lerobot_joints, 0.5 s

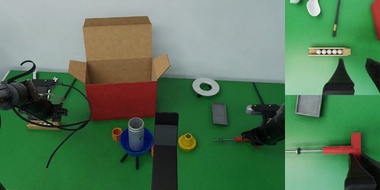R joints -10 99 -44 16 20 -28, 328 -342 35, 34 2 -94, 9 -100 1, 14. L joints 9 91 -49 -11 26 17, 353 335 93, 44 -1 -90, -2 -100 0, 46. Camera -196 11 752, 71 3 -70, 5 -100 0
{"right_j1.pos": -9.9, "right_j2.pos": 98.7, "right_j3.pos": -43.7, "right_j4.pos": 15.5, "right_j5.pos": 20.5, "right_j6.pos": -28.5, "right_grip.pos": 14, "left_j1.pos": 9.3, "left_j2.pos": 91.1, "left_j3.pos": -48.8, "left_j4.pos": -10.9, "left_j5.pos": 25.8, "left_j6.pos": 16.7, "left_grip.pos": 46}

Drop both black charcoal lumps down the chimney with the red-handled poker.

{"right_j1.pos": -10.3, "right_j2.pos": 100.8, "right_j3.pos": -42.0, "right_j4.pos": 19.4, "right_j5.pos": 16.5, "right_j6.pos": -31.8, "right_grip.pos": 0, "left_j1.pos": 9.3, "left_j2.pos": 91.1, "left_j3.pos": -48.8, "left_j4.pos": -10.9, "left_j5.pos": 25.8, "left_j6.pos": 16.7, "left_grip.pos": 45}
